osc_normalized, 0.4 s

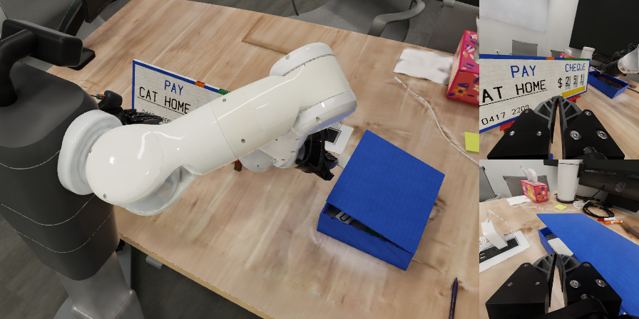R 455 -387 125, 65 -49 -58, -60 -80 1, 0. L 337 41 175, 77 -56 -30, -54 -83 16, 0. Camera -346 -552 1009, 59 31 -74, 47 -88 0

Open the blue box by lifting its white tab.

[-0.016, -0.242, 0.491, 0.007, -0.007, -0.013, 1.00, 0.000, 0.000, 0.000, 0.000, 0.000, 0.000, 1.00]
